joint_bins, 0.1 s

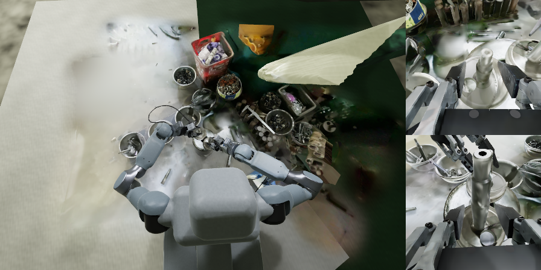R joints -44 38 -26 114 44 -29 3, 419 -26 275, 50 59 -63, 77 -64 0, 46. L joints 36 -52 11 -84 -15 21 51, 500 31 264, 20 -74 -64, -97 -26 0, 46. Camera 26 43 1481, 34 -2 -94, -7 -100 0

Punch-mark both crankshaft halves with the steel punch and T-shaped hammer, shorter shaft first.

128 128 128 128 128 128 128 115 128 128 128 128 128 128 128 115
